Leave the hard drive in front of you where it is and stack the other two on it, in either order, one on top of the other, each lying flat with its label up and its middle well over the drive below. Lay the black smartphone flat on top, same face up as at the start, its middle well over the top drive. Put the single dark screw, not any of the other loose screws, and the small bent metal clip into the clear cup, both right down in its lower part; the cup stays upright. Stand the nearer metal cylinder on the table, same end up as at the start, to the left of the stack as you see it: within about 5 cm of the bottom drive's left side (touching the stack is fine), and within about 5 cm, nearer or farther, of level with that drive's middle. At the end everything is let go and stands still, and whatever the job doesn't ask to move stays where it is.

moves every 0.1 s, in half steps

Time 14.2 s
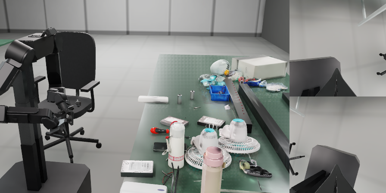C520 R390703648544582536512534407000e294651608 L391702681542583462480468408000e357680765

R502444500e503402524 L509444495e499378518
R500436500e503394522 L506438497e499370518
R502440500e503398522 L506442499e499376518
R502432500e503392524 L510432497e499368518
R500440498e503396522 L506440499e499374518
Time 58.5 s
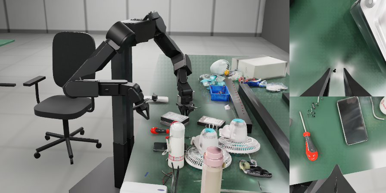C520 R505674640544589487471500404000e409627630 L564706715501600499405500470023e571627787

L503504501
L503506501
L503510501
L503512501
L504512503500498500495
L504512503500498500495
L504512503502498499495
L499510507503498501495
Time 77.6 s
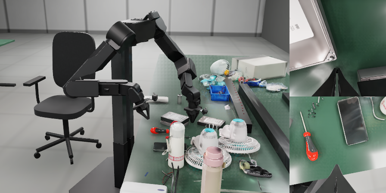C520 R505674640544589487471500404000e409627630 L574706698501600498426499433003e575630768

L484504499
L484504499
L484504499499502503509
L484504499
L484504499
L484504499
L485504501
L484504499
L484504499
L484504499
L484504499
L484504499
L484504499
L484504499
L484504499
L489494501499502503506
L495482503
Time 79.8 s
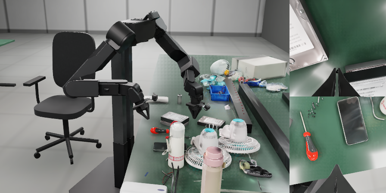C520 R505674640544589487471500404000e409627630 L575693687499600496421497439004e581625762

L534452420489522492500
L537466439492520493500e533460454
L530478462496512496500e529464468
L535472458496514491500
L529472447494518492500
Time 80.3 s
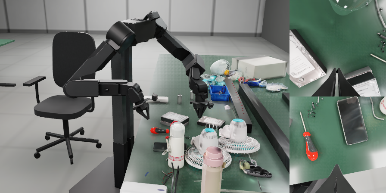C520 R505674640544589487471500404000e409627630 L580687673502599490411497454004e586619752

L534466434492520493500
L529470452493512495500
L531474460495510494500
L527476460496514496500
L531470451495512494500
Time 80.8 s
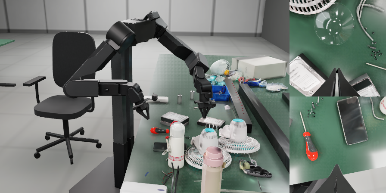C520 R505674640544589487471500404000e409627630 L584682662503599485406498466004e589615744

L528472459495510494500
L522482473496508496500
L519484479498506496500
L517484480498504496500e511478481
L514482479496504497500
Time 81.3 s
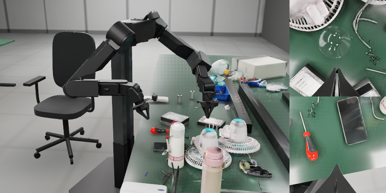C520 R505674640544589487471500404000e409627630 L588679654504598481403499474003e590611739

L514484484498504496500
L513486487499504498500
L512486483496504497500
L515484481496504497500
L512486489
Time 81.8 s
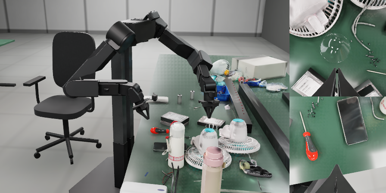C520 R505674640544589487471500404000e409627630 L589678652504598480402499478003e591609737

L510486493
L507488496
L507490496
L507490496
L507490496
L505492497
L502496499
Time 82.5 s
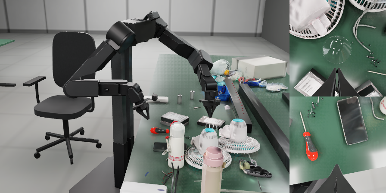C520 R505674640544589487471500404000e409627630 L590677651505598479402500478003e591608736

hold
hold
L503506492502506499500
L504516487502512499500
L508524480504516498500
L509530482506518499500
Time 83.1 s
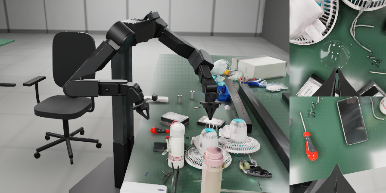C520 R505674640544589487471500404000e409627630 L590679648503598479401500487003e591607733

L512536480506516499500
L515540481504512498500
L514544488504504498500
L512546496
L505532502
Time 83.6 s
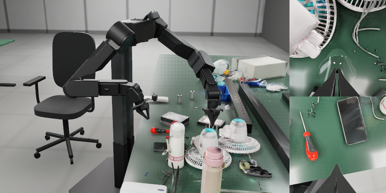C520 R505674640544589487471500404000e409627630 L593687643501598481400501497003e588607724

L500532504
L496536504
L491540505
L489532505
L492528506
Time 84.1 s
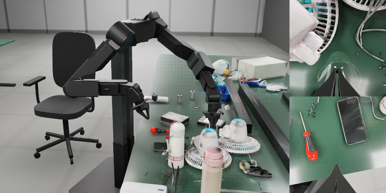C520 R505674640544589487471500404000e409627630 L593691642502598481400501496003e586608721

L494528505
L492530506
L489532505
L489530505
L490524507503502501514
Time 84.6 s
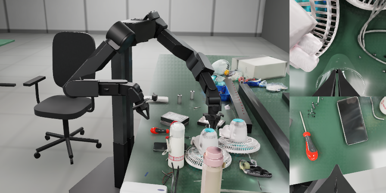C520 R505674640544589487471500404000e409627630 L593694641502598481400501496005e585609719

L490518507503502501510
L493516508503500501505
L490516507
L490514507
L489514505
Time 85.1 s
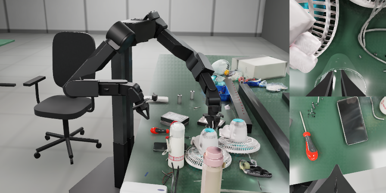C520 R505674640544589487471500404000e409627630 L593695642501598481400501497013e585609719

L491510505
L496506502
hold
hold
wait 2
L498478505
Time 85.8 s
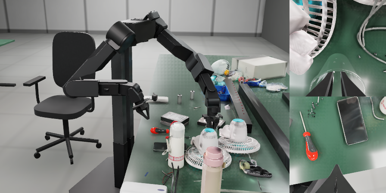C520 R505674640544589487471500404000e409627630 L592696643501598483400501496013e585609719

L498454510
L497428508
L516418519
L529432539493508499500
L522456556489518501500
